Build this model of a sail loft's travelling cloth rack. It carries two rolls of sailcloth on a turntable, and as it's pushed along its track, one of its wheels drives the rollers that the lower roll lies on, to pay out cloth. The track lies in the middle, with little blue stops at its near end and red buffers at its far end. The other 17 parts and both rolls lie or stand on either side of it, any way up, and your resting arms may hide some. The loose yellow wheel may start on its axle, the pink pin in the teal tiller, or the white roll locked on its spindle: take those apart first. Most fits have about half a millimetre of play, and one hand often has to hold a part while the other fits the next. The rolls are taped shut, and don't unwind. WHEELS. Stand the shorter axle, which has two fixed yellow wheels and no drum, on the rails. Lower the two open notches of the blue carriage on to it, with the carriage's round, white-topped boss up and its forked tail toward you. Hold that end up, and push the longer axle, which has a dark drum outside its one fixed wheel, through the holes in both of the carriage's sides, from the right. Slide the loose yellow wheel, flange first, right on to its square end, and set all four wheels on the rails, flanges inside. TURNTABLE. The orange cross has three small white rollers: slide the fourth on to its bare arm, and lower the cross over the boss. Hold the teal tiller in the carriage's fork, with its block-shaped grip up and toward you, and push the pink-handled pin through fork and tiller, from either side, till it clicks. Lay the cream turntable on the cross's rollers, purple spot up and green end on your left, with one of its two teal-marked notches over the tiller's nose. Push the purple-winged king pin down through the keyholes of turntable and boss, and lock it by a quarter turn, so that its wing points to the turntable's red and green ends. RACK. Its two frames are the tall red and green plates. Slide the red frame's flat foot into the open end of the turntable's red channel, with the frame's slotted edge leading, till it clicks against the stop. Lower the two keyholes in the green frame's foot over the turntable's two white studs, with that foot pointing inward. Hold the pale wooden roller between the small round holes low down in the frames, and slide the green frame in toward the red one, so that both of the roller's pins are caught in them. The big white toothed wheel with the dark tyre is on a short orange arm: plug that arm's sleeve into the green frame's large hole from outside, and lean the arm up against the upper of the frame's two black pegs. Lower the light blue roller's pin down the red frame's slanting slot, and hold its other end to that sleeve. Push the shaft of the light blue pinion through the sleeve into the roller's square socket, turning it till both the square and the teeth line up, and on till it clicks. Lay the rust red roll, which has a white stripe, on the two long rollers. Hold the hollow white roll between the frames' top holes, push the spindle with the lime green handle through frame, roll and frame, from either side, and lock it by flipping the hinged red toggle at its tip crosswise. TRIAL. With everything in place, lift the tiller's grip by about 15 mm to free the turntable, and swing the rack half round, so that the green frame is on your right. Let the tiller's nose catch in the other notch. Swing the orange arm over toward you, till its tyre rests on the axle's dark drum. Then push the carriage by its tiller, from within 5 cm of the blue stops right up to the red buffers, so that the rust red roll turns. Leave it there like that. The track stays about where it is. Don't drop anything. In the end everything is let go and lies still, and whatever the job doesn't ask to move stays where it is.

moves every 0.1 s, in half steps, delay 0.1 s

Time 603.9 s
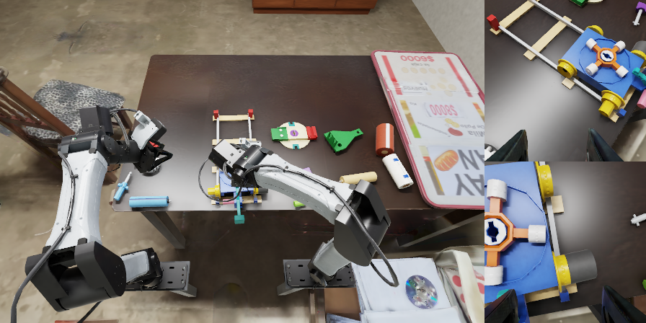C559 R513676347511590542599492491057 L447648349557564552569496428040

R538504628491474521500 L473498492510490501500
R546500627497474522500 L479508491504494504500
R558498625503474522500 L484510493502494506500
R566492624507474522500 L483512491502494506500
